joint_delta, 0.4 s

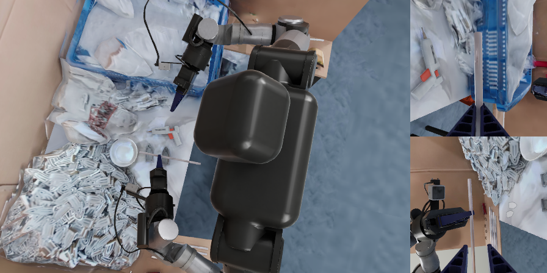R joints 9 -44 -3 -113 -114 66 -87, 277 -130 242, 31 90 -29, 0 -31 -95, 21. L joints 5 36 -10 -124 80 56 65, 289 43 204, 34 -83 -44, 1 -47 88, 6. Camera 108 105 1252, 4 -16 -99, -98 -22 0

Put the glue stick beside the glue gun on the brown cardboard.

R548470419521435565465501 L670587589431454493533494
